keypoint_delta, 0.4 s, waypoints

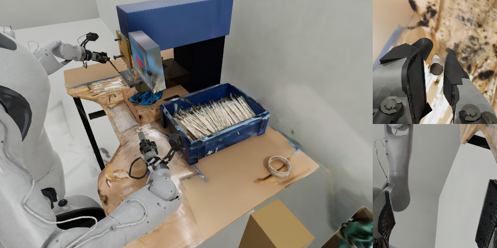R -157 613 620, -38 -9 92, 23 96 18, 63. L -451 584 1239, 58 47 66, 80 -16 -58, 7. Camera 751, 0 66 75, 100 0 0

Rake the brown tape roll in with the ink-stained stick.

R497504499516485501503496503 L511499519479501519488497508
